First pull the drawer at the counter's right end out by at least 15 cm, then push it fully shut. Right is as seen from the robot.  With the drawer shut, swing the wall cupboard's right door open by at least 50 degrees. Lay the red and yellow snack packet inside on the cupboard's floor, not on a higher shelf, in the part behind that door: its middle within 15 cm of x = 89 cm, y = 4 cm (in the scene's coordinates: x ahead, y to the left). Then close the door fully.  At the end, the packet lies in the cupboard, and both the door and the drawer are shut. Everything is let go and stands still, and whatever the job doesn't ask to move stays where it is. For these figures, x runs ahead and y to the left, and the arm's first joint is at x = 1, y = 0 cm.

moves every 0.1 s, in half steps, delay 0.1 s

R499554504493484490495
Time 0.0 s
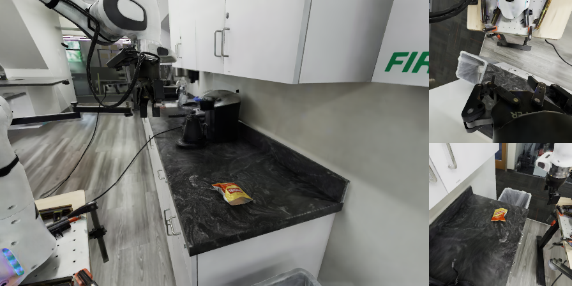C522 R454544405503596473435523572088e375447337

R496608510487468482495
R495654512479454475491
R492676512475448471495
R492680514476448470491
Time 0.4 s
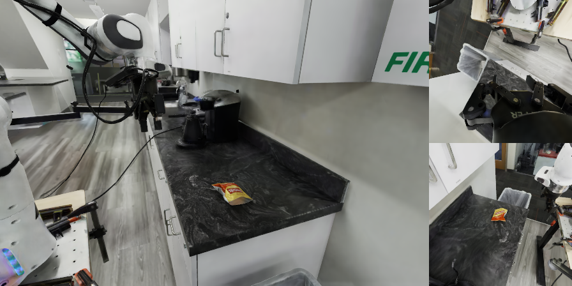C522 R454562406519593467425535556077e379446341

R494680516476448470495
R495678520478448471489
R498680523479450475494
R495686528481452477490
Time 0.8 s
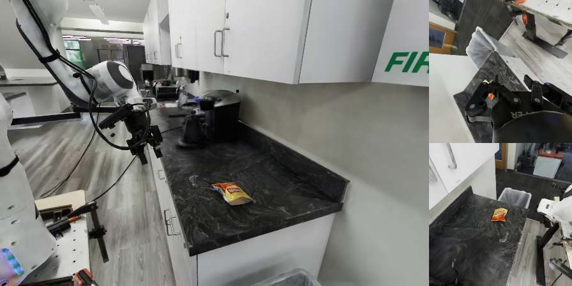C522 R453587407546581464421556525066e393448355

R494692533481452479500
R496694537481454479491
R497694544479454475495
R500696547479454472491
